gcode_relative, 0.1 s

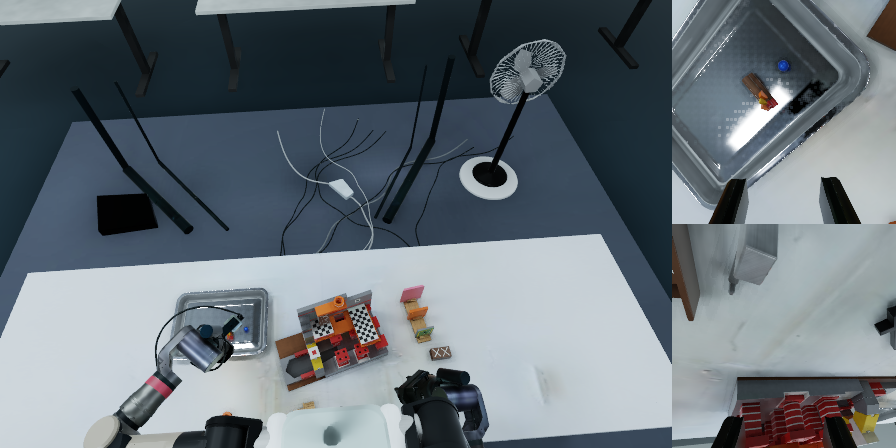R 186 -232 107, 35 42 -84, -57 81 17, 48. L 346 344 169, 35 0 -94, -66 -71 -25, 45. Camera -96 -14 1426, 57 -3 -82, -8 -100 -2

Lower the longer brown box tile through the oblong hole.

T1 G91 G1 X-13.1 Y-19.9 Z1.6 A-2.2 B0.3 C-2.7 S48.0
T2 G91 G1 X0.0 Y0.0 Z0.0 A0.0 B0.0 C0.0 S46.1
